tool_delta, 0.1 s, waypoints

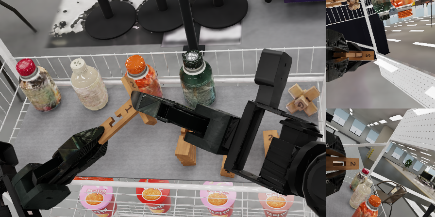R -137 528 417, -81 9 58, 38 84 39, 24. L -216 567 384, 84 -38 39, -26 -91 -34, 8. Camera 733, -16 79 59, 98 19 0

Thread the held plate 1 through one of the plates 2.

R495502503508492515476 L500500500500500500492
